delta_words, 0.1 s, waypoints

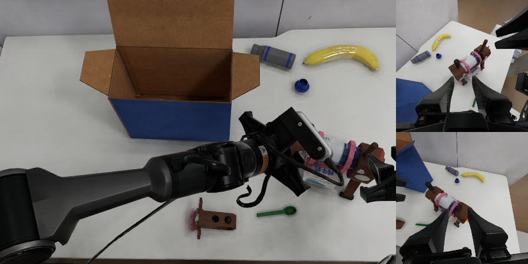R 291 640 220, -21 64 74, 96 -1 27, 40. L 136 647 248, 60 70 39, 54 1 -84, 40. Camera 851, -5 92 40, 100 5 0

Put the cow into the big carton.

R right 3 down 3 away 1 cw 1 tipleft 1 open 1 L right 6 up 7 away 16 tipright 1 open 1
